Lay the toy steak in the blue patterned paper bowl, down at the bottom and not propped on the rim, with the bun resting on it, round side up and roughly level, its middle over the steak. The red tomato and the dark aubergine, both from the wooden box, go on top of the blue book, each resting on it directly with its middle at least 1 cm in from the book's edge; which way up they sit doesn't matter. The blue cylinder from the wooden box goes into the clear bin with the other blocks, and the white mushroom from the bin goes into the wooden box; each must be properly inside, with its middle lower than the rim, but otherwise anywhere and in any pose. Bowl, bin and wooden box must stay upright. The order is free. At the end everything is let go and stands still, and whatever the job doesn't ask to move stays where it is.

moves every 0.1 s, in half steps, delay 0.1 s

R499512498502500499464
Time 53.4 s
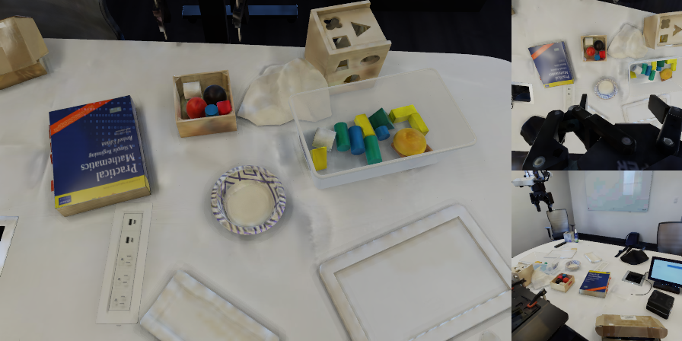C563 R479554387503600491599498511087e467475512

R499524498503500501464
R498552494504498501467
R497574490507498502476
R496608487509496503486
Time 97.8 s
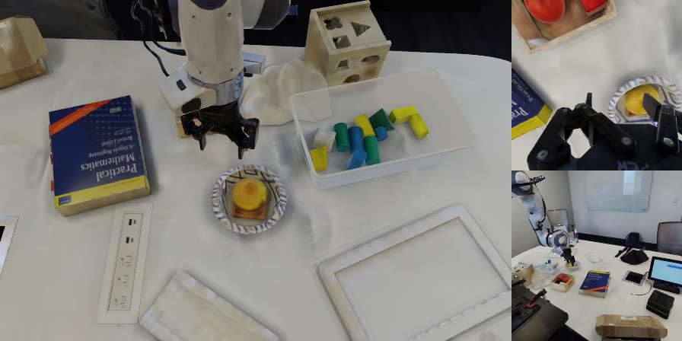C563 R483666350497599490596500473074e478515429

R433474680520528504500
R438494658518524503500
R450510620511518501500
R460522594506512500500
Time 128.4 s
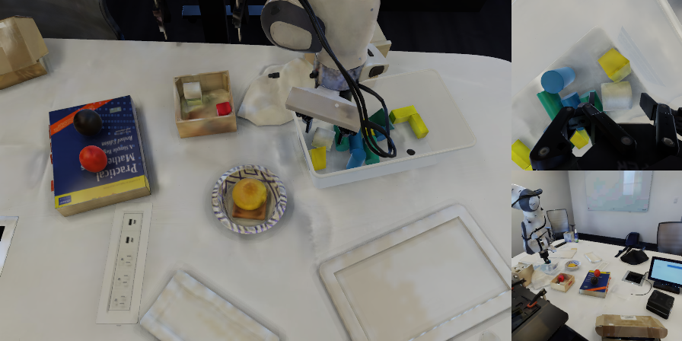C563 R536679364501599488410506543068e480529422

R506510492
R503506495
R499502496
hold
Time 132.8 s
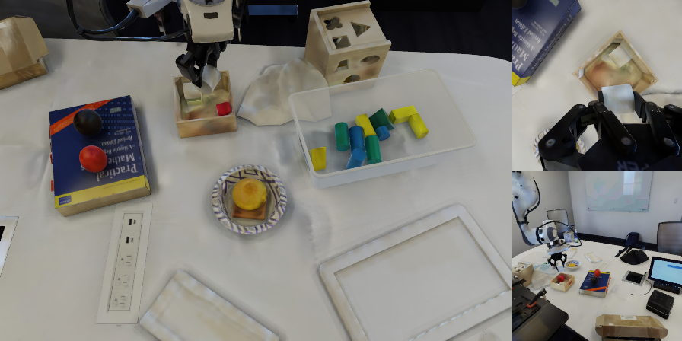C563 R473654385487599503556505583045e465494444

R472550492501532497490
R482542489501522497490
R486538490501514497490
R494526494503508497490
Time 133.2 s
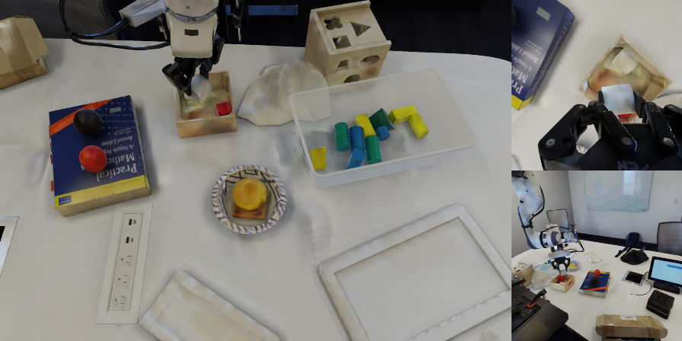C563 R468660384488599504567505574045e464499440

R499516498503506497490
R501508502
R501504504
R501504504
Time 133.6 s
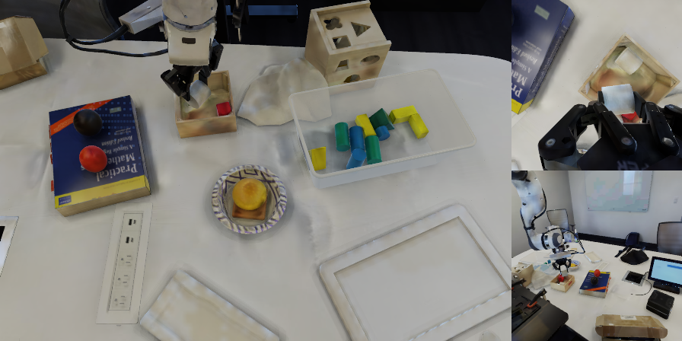C563 R468662383488599504568505573045e463501438

R502504506
R502504506
R502504506
R502504506
R502504506
R502504506
R502504506
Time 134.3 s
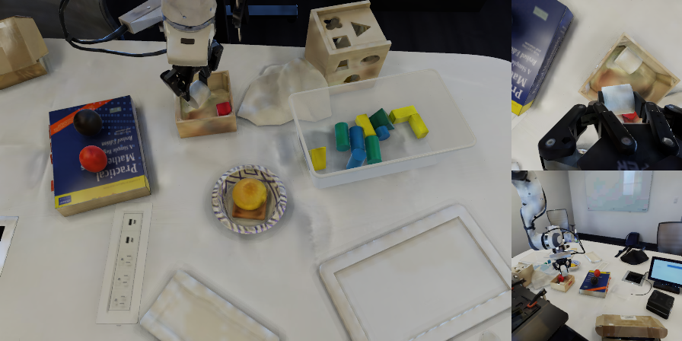C563 R468662383489599505570505572045e463501438

R501502504
hold
hold
hold
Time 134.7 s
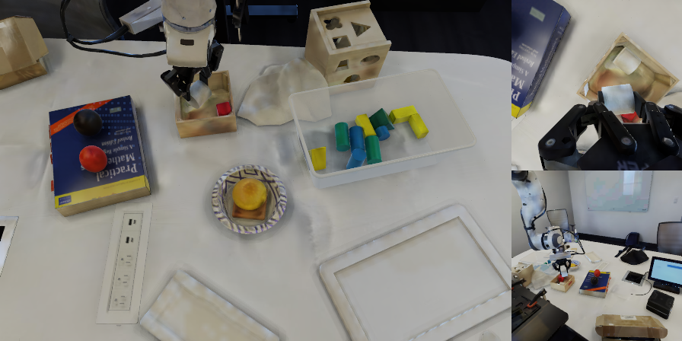C563 R468663383489599505570504571045e463501438

hold
hold
hold
hold
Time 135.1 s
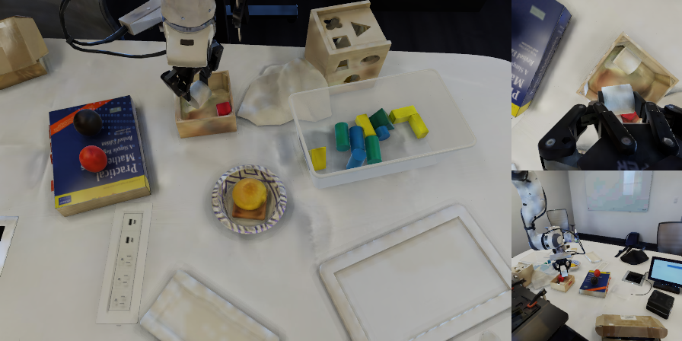C563 R468663383490599505569503572045e463501438

hold
R498510501
R498520501
R497540499
R499556498
R498550494
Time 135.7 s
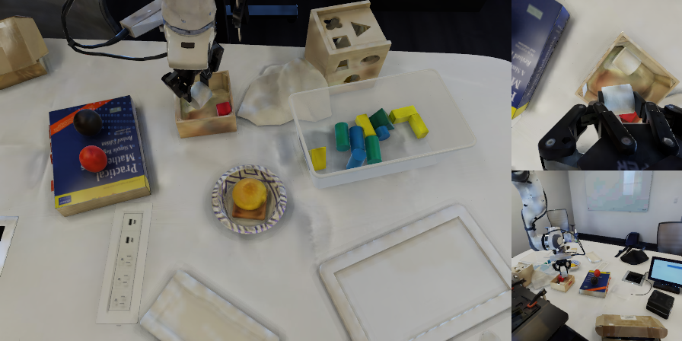C563 R468665384490599506569502572045e463503436

R498550492
R497548490
R499536490495500504490
R499534490495500504490
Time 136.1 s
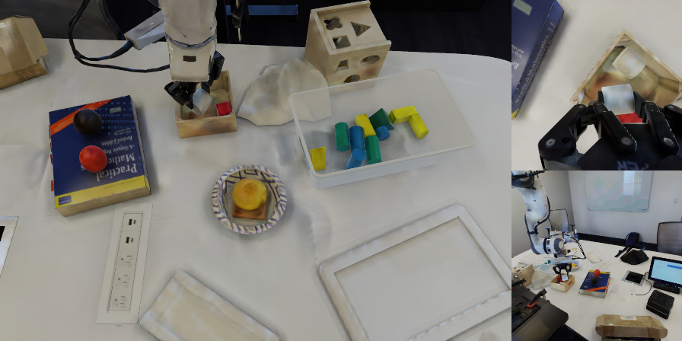C563 R468672384491599508570501572045e463508433

R499530490495500504490
R499528490494500502490
R497522490492500502490
R498520492492502502490
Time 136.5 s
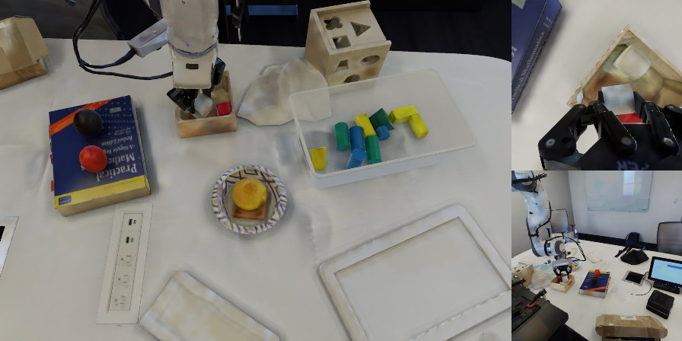C563 R468676384490599508569501572045e464511430

R496520495495502504490
R498516494495502504490
R498518494495500504490
R498518494495500504490
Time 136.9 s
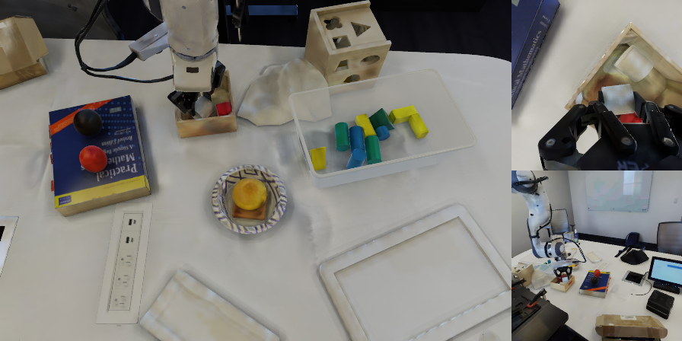C563 R468678384490599508569501572045e464513429

R498514494494500502490
R498510494492502502490
R498506492492502502490
R496504493493502504490
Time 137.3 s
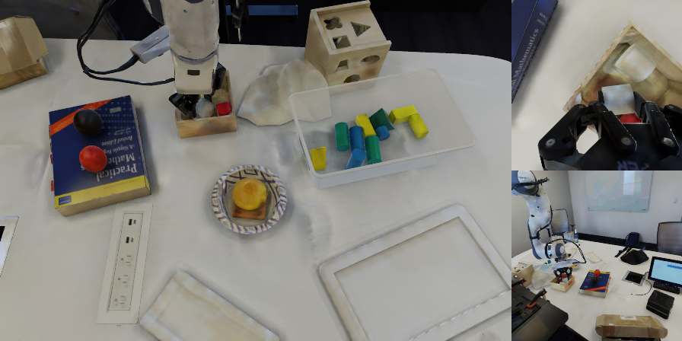C563 R468679384491599508569501572045e464514428

R498504494495500504490
R498504494495500504490
R498502494495500504490
R498502494495500504490
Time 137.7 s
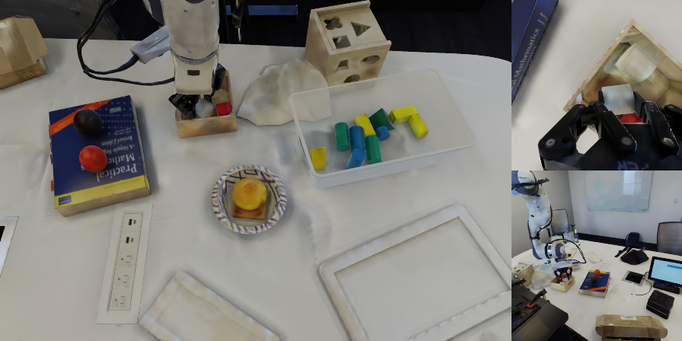C563 R468679384490599508569501572045e465514428

R496502495495500504490
R496502495495502504490
R496502495495502504490
R499502496
R499502496
R499504496
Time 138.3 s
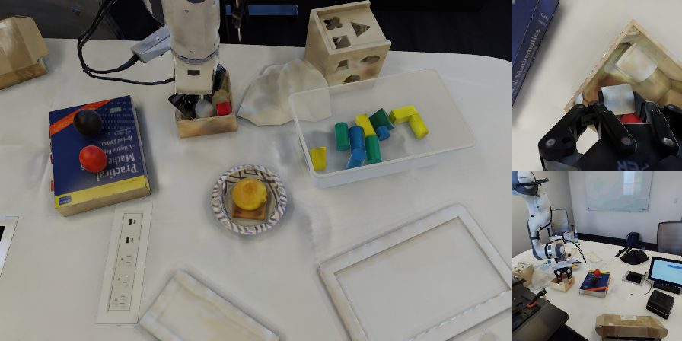C563 R468679384490599507569502572045e465514428

R499504496
R499502496
R499502496496500501514
R499502496496500501509
R499490503496500501509
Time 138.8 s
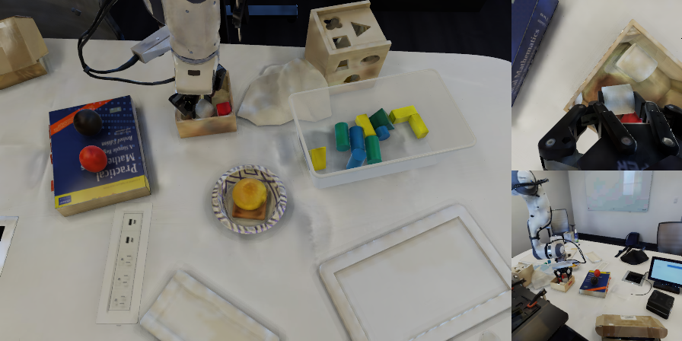C563 R468680384490599507570502572045e466514428

R499480511
R500462513
R498442515
R498416515
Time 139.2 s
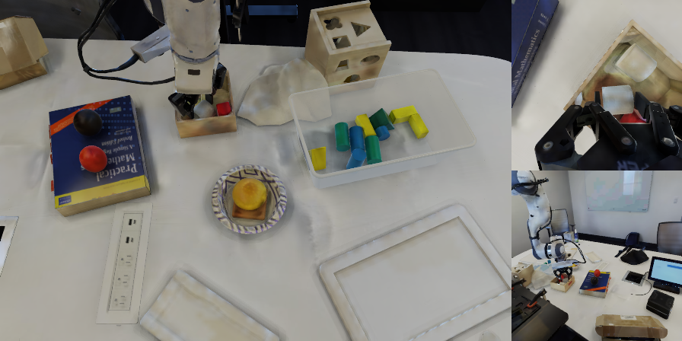C563 R468679384490599507569502572053e465513429

R499398517
R498372520
R496354522
R495348525
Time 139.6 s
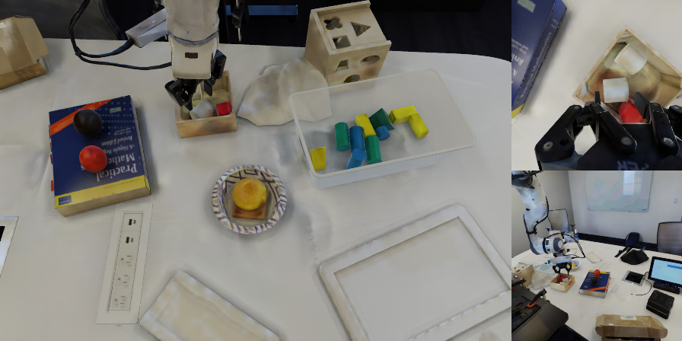C563 R469668383490599505570504572053e465505435

R494350527
R493370531
R496390533
R496418533
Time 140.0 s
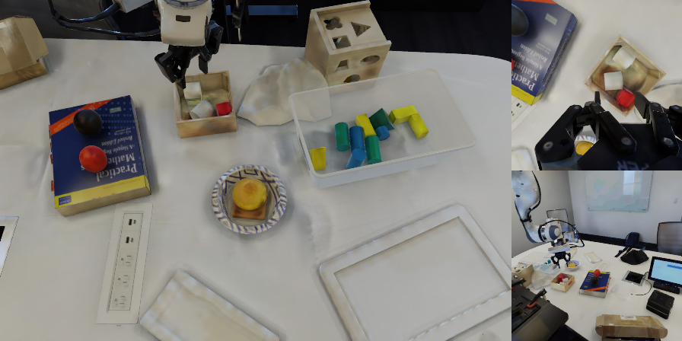C563 R468651382489599504570504572053e463493446

R497440530
R496462528
R498478526
R497486524
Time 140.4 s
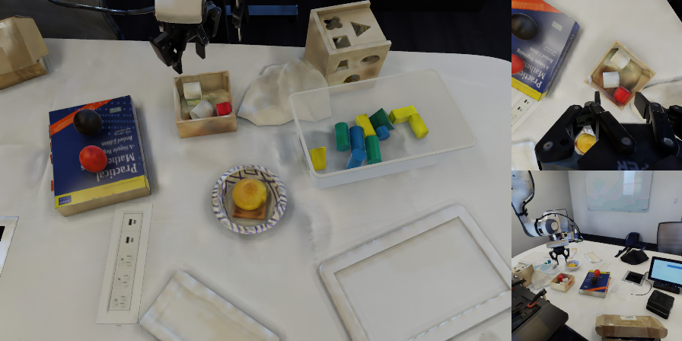C563 R468641383489599504570505572053e463487454

R498490521
R498490520
R497488518
R497488518
R497488518
R499488517
R499488517
